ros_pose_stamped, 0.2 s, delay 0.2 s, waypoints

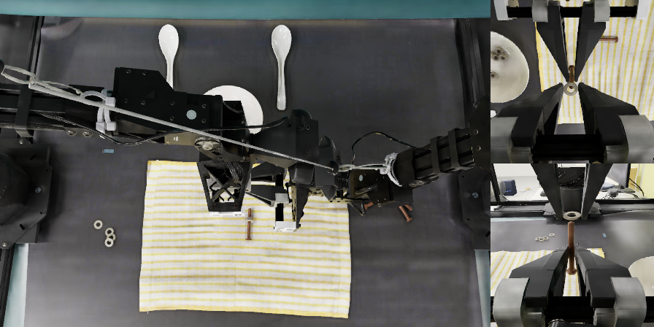R 2 26 102, 0 100 3, 100 0 -1, 4. L 4 30 153, -1 -10 -99, -100 -1 1, 14. Camera -162 6 797, 27 1 -96, 2 -100 -1
right_pose: {position: {x: 0.0023, y: 0.0259, z: 0.1021}, orientation: {x: -0.494, y: -0.491, z: -0.504, w: 0.510}}
right_gripper: {position: 0.0042}
left_pose: {position: {x: 0.0037, y: 0.0298, z: 0.1531}, orientation: {x: 0.709, y: -0.703, z: 0.033, w: 0.040}}
left_gripper: {position: 0.0141}

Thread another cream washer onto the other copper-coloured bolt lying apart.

right_pose: {position: {x: 0.0023, y: 0.0256, z: 0.1021}, orientation: {x: -0.494, y: -0.490, z: -0.505, w: 0.510}}
right_gripper: {position: 0.0000}
left_pose: {position: {x: 0.0037, y: 0.0307, z: 0.1497}, orientation: {x: 0.713, y: -0.700, z: 0.031, w: 0.039}}
left_gripper: {position: 0.0000}
